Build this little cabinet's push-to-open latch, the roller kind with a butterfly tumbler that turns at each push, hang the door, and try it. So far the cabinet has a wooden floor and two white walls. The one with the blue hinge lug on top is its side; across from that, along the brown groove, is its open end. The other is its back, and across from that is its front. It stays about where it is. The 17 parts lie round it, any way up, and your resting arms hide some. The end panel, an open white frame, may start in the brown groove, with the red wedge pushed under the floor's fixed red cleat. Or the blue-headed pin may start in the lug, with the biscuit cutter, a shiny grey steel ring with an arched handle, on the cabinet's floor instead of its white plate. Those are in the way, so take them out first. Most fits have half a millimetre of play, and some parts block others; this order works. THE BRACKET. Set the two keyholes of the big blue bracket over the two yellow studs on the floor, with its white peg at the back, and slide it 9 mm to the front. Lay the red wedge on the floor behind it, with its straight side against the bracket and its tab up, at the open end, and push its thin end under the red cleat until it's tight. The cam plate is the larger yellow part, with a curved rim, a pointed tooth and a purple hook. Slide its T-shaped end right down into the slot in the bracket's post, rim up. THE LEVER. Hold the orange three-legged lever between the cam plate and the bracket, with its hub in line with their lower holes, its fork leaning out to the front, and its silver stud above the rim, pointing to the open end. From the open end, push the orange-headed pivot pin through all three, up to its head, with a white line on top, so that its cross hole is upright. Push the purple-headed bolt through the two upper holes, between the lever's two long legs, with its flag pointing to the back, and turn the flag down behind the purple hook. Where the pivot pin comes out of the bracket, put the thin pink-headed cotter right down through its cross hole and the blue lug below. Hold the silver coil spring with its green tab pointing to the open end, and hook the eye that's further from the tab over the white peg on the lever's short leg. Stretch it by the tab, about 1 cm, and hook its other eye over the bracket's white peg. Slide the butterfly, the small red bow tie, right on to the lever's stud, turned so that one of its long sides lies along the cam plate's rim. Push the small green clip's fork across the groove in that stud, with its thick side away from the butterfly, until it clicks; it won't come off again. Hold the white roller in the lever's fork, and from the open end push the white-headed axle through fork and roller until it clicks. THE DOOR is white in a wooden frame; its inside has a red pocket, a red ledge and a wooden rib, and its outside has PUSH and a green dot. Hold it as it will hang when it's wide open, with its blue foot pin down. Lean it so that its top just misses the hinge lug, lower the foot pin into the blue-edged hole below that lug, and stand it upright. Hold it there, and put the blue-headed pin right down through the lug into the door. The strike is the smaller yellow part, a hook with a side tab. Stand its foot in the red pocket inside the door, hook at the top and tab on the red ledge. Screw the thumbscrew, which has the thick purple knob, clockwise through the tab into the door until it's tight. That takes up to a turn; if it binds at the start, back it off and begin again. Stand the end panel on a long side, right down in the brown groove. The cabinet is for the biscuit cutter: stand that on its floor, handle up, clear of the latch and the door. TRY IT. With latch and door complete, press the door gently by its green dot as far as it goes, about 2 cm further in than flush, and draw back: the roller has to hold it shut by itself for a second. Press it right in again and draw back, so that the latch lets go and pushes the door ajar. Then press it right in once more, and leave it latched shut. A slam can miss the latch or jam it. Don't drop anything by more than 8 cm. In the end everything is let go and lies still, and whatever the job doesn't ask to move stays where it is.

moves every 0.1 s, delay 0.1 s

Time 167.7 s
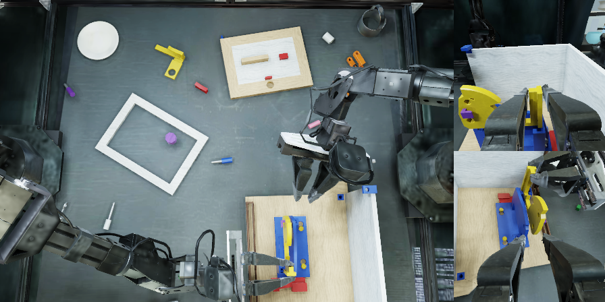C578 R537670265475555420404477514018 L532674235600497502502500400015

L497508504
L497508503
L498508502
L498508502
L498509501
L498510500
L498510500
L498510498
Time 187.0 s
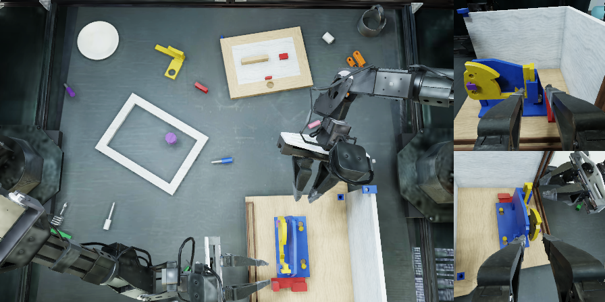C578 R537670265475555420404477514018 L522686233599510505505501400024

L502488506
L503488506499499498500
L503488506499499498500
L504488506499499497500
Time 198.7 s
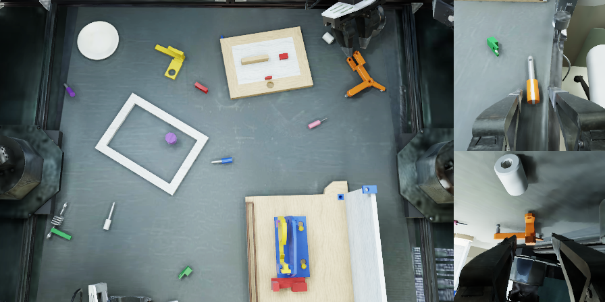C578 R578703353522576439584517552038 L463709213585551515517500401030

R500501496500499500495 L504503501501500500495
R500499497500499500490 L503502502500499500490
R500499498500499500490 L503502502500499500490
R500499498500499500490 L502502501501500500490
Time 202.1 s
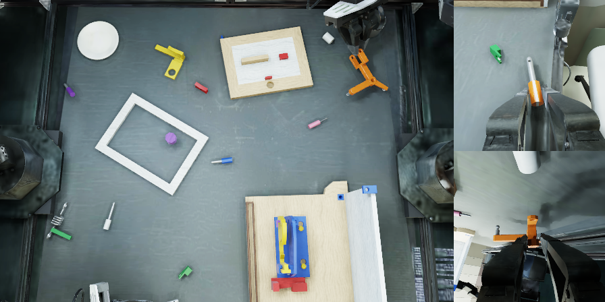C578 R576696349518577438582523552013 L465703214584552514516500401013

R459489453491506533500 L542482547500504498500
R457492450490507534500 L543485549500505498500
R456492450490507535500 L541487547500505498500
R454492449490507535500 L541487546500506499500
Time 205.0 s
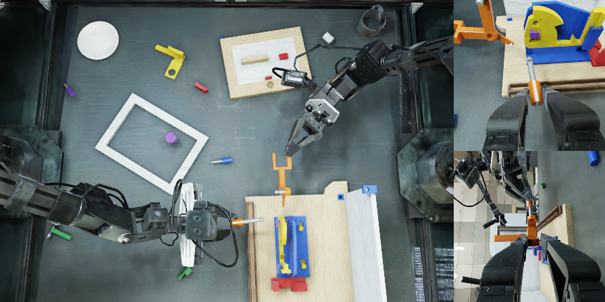C578 R532687290432513428500598517013 L508693256587550501502500400013

R501505500 L502499500
R501505500
R502505500
R501504499
R501504500
R501504500
R501504500
R501504500
R501503500
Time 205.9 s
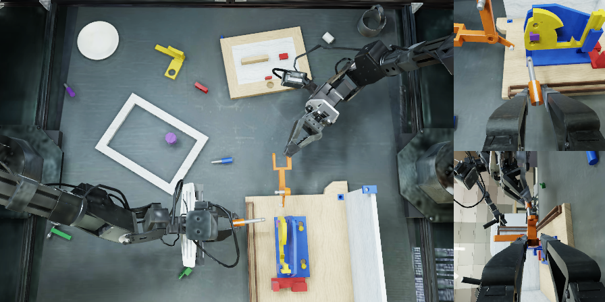C578 R532687290432513428500599517013 L508693256587550502502500400013

R501502501
hold
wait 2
R501501497
R501502494
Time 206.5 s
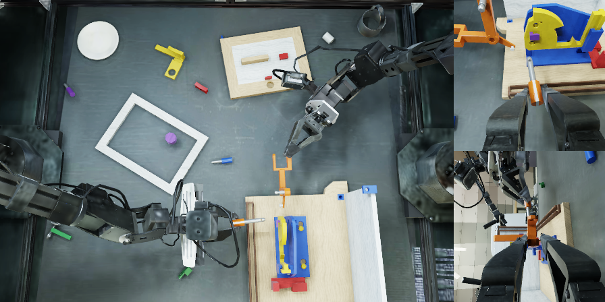C578 R532688289432512428501599516013 L508693256587550502502500400013

R500501493
R500501492
R500502490
R500502490
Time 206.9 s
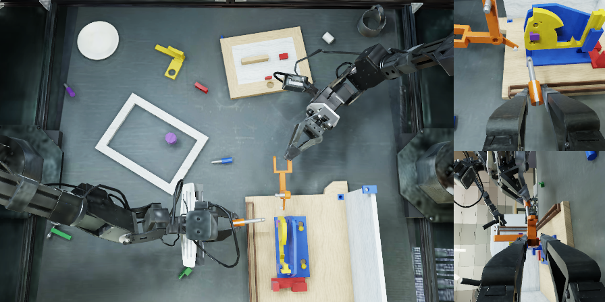C578 R533689287432513428501599516013 L508693256587550502502500400013

R500501491
R500500492
R500500492
R500499492
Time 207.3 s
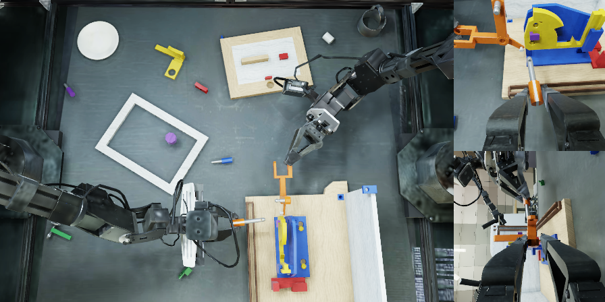C578 R533689285432513428501599516013 L508693256587550502502500400013

R500499492
R500499492
R501498494
R503498495
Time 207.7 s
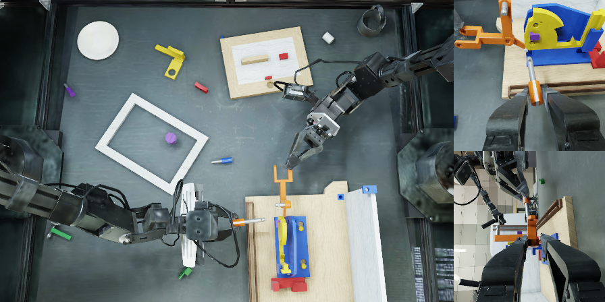C578 R533690283432513428502599516013 L508693256587550502502500400013

R505497496
R505497497
R503497495
R503498493
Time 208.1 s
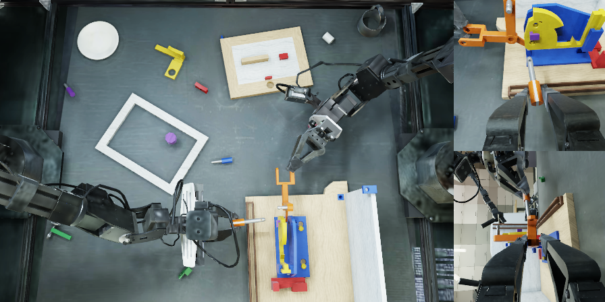C578 R534690282431513428502599516013 L508693256587550502502500400013

R502498491
R502498489
R502498487
R502498487
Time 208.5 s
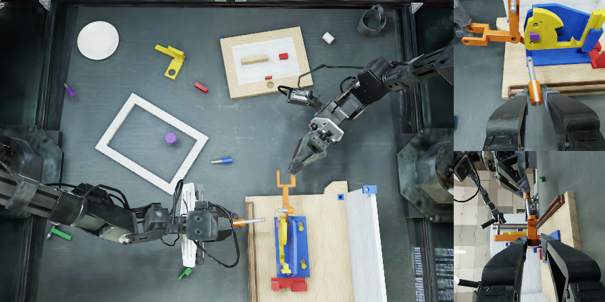C578 R534690280431513429502599516013 L508693256587550502502500400013

R501497488503499501500
R500496490506499501500
R500495490507499501500
R500495491508499501500
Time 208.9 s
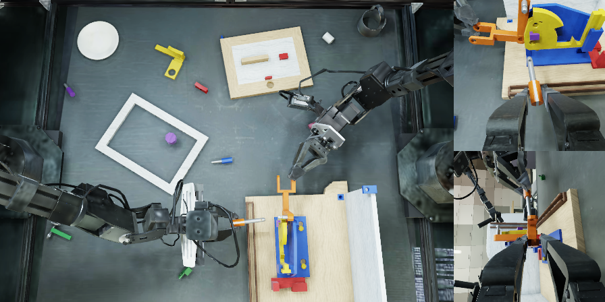C578 R534689278431515429501598520013 L508693256587550502502500400013

R500495491508499501500
R500495492507499500500
R500495492507499500500
R500495493507499500500
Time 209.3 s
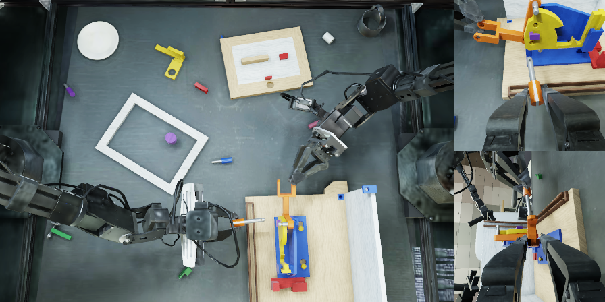C578 R534688276431521431501596528013 L508693256587550502502500400013

R500494494508499500500
R500494494509499500500
R500493494510499500500
R500494495510500500500
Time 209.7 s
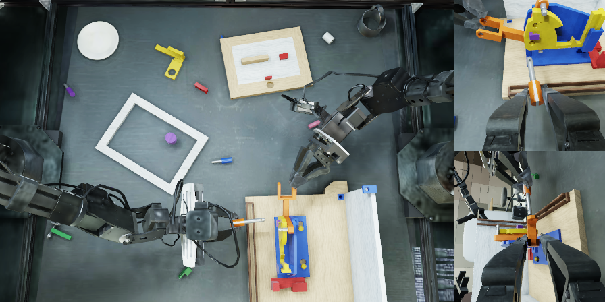C578 R534686274431528433500592538013 L508693256587550502502500400013

R500495495511500500500
R500494496511500500500
R500494496511499500500
R500495496510499500500
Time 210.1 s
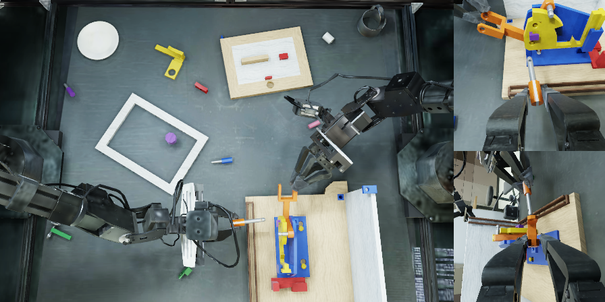C578 R534684273431537438500586552013 L508693256587550502502500400013

R500497497506500499500
R499499498503500499500
hold
hold
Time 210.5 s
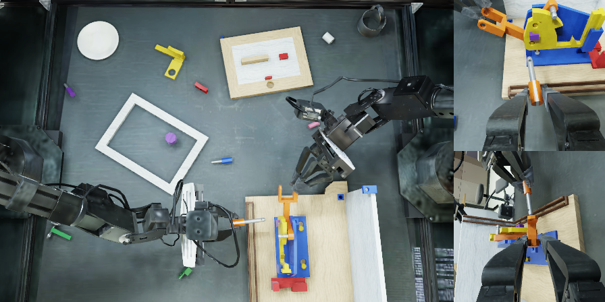C578 R534683272431541440500583556013 L508693256587550502502500400013

hold
hold
R500500498 L503500500500502499500
R500499498 L506500500500504498500
R499498498501499500500 L508501502500504498500
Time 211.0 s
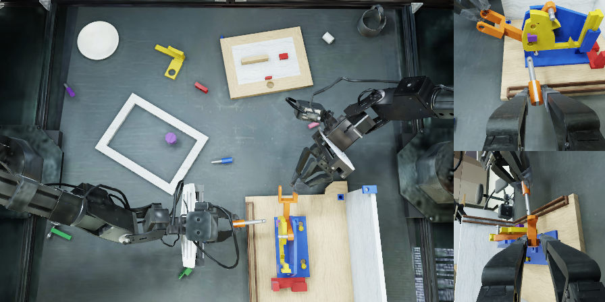C578 R534683272431541440500583556013 L509692256587549500500500400013

R499498498 L508502503500505498500
R499498497 L508502502500505498500
R499498497501498500500 L509501501500505498500
R499498497 L506501502
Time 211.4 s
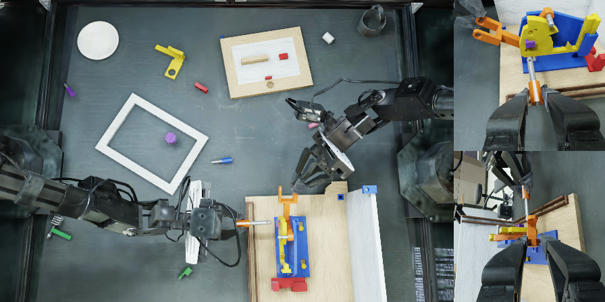C578 R534683272431542440501582557013 L511692256588547494494499400013

R499498498 L503501501
R499498498 L501502501
R498498498 L501502501
R499498498 L501501501
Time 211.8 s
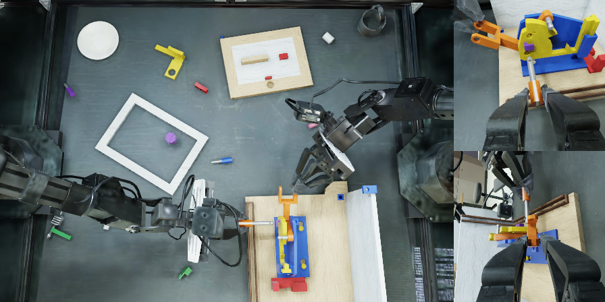C578 R534683272432542440501582557013 L512692256589546493492500400013

R498498499
R499498498
R498498499
R498498498
R498498498
R499498498
R498498499
R498498499
R499498498
R498498499
R498498499
R499498498
R498497499
R498498499
R499498498
R499498498
R499498498
R499498498
R499498498
R499498498
R498497498
R496496499 L501500500
R497497499 L502500500
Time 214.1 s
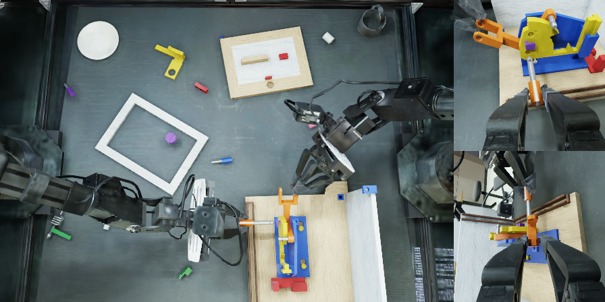C578 R534683271433543439500582557013 L513693256589546493492500400013

R497498501 L503500500
R497497501 L503500501
R497498502 L503501500
R498498501 L503501500
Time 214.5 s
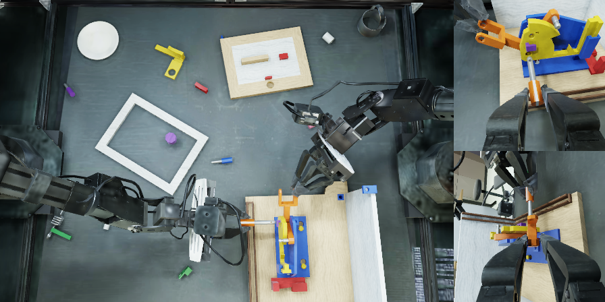C578 R534683271433543439500582558013 L513693256589546493492500400013

R498498502 L503501499
R498498502 L504500500
R498498502 L504500500
R498498502 L505500500
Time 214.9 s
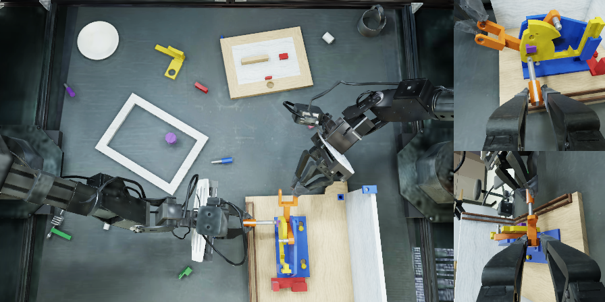C578 R534683271433543439500582558013 L514693256589546493492500400013

R498498502 L504500499
R498498502 L504500499
R498498502 L504499500
R498498502 L506500500
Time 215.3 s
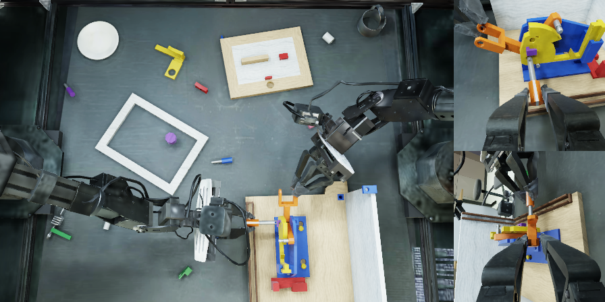C578 R534683271433543439500582558013 L516693256589546493492499400013

R498498502 L507500500
R498498502 L508500499
R498498502 L508500500
R500500500500500500500 L500500500
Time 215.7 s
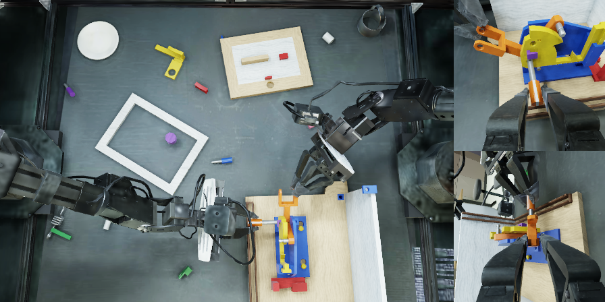C578 R534683271433543439500582558013 L517693256588546493492499400014

L500500500500500500500
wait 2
R500499501
hold
R500499502 L501499500
R500498503
R500498504 L501500500
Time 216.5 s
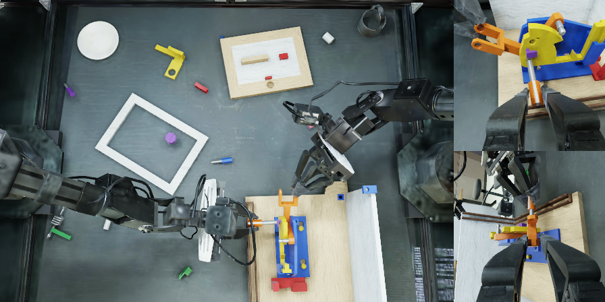C578 R534683271434543439500582558013 L517694256588547493492499400014

R499498504
R499499504
R499499504 L502500500
R499498504
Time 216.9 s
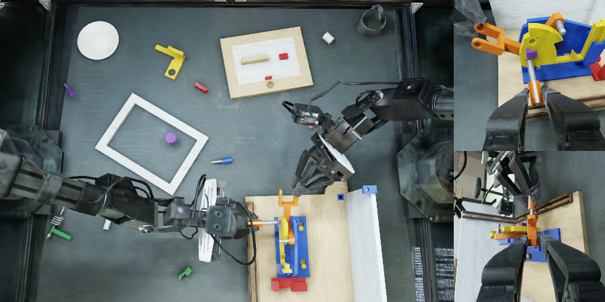C578 R534682270434543438499582558013 L517694256588547493492499400014

R499498504
R499499503 L502499500
R499498503 L502500500
R499499503 L503499500
R499500503 L504498500
R499500502 L504499500
R499501503 L504498500
R500500500500500500500 L500500500
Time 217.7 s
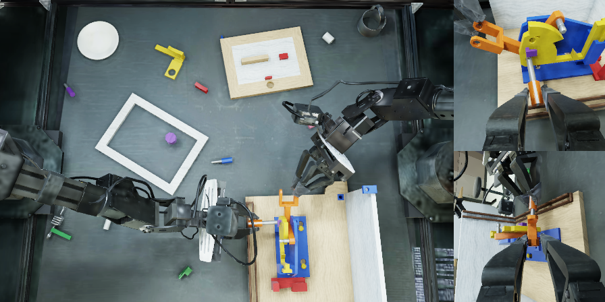C578 R535682270434543438499582558013 L518694256588547493492499400014

L500500500
hold
L500499500
L499499501
L497499500
L498499500
L498499501
L498499500
L497499500
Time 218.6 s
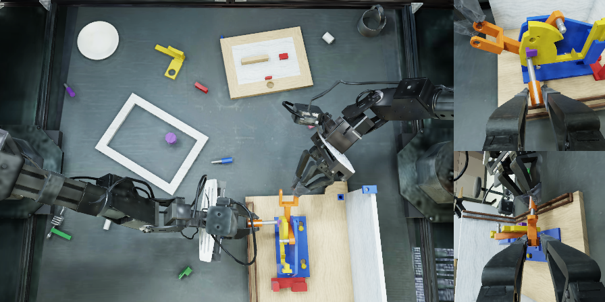C578 R535682270434543438499582558013 L517694256588547493492499400014

L496498500
L496497500
L495496500
L496496500
R500500501 L496496499
R499499502 L496497499
R499499503 L496496500
R500500502 L496496500
L496496500
L497496500
L497496500
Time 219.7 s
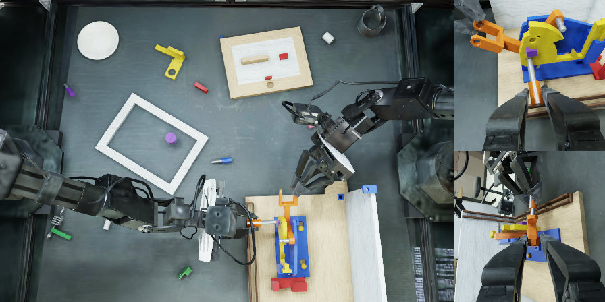C578 R534682271434543438499581558013 L517694256588547493492499400014

L498498499
L498497500
L498496500
L498497500
L498497499
L498497500
L498497500
L498497500
L498497500
L498497500
L499497500
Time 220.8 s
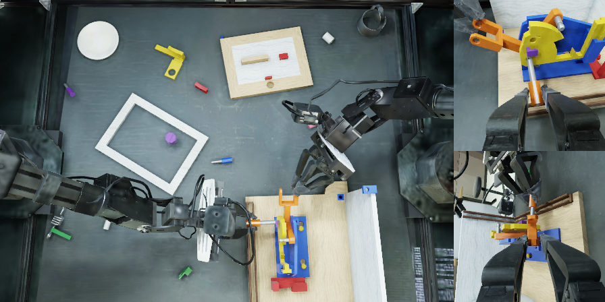C578 R534682271434543438499582558013 L517694256588547493492499400014

L499497499
L499498500
L499497499
L499497499
L500497499
L500497499
L500497499
L500497499
L499497500
L500497499
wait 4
R500501501 L499499500500500502500
R499500501 L499498500500501504500
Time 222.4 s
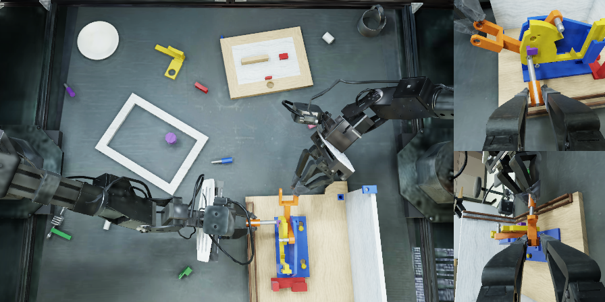C578 R534682271434543438499582558013 L516694256588547493492499400014

L500497500500501506500
L502496501501500506500
L503496501500500505500
L503497501499499505500
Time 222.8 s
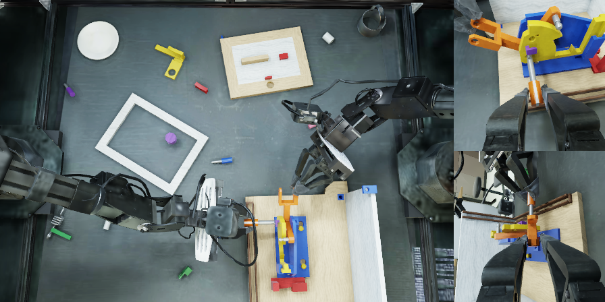C578 R534682271434543438499582558013 L515693256584553493491501400014

L503497501499499503500
L504496500
L503497500
L504497500
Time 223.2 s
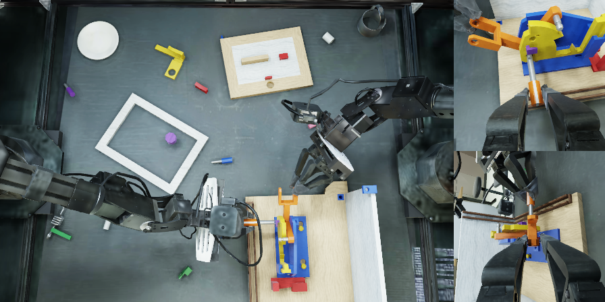C578 R534682271434543438499582558013 L515693257582557493492500400014

L504498500
L504498500
L504497500
L504497500
L503498500
L504498501
L503498500
L503498500
L503499500
L504498500
L504498500
L503498500
L503498500
L504498500
L503498500
L504498501
L503498500
L503498500
L503498500
L503498500
L503498500
L503498500
L503499501
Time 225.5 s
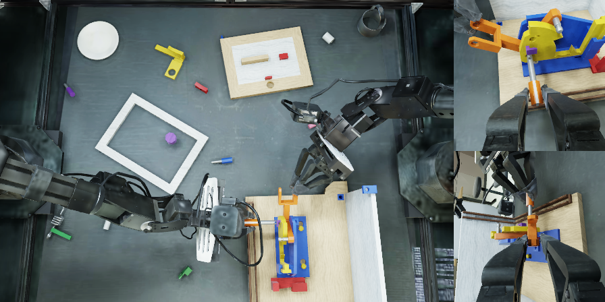C578 R534682271434543438499582558013 L516692256582556493492499400014

hold
hold
hold
L503501501500500500490
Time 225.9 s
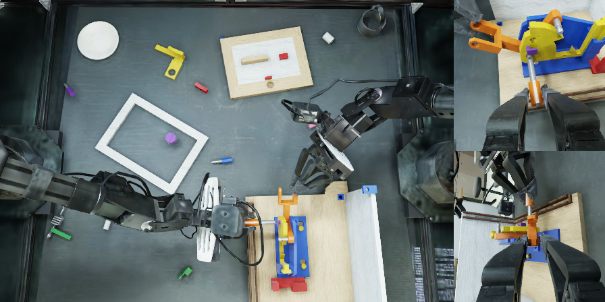C578 R534682271434543438499582558013 L516692256582556493492499400014

L505501501
L506501501
L506502500500499500490
L507501501
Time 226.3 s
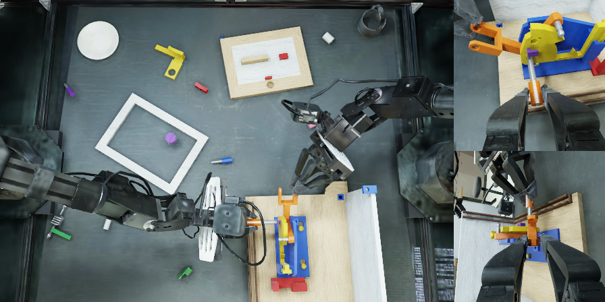C578 R534682271434543438499582558013 L517692257582556492492499400013

L507502501
L508502501
L509501501
L509500501
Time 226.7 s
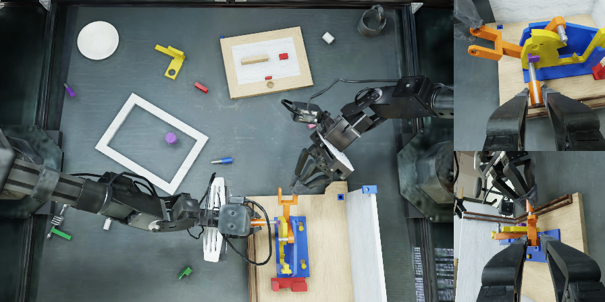C578 R534682271434543438499582557013 L519692257582557493492498400013

L508501501
L508501501
L508501501
L508501500
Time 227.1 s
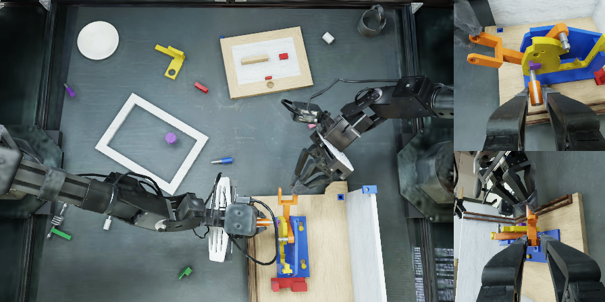C578 R534682271434543438499582558013 L522693257582557493492498400013

L508501501
L509500501
L509500501
L508501500
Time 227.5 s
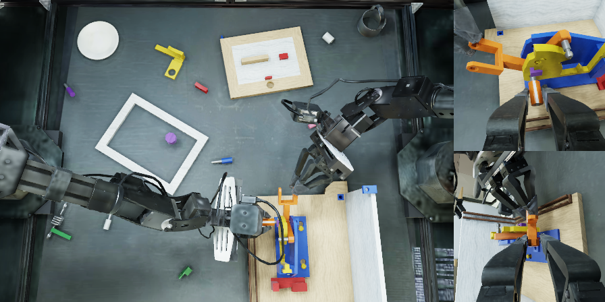C578 R534682271434543438499582558013 L524693257582557493492498400013

L509500500
L508500501
L509499500
L508500500
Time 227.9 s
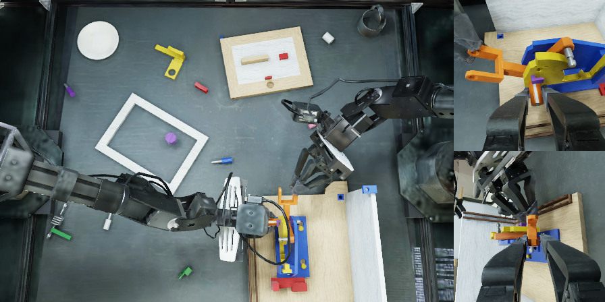C578 R534682271434543438499582558013 L526693257582557493492499400013

L509499501
L500500500500500500490
L500500500
L500500500
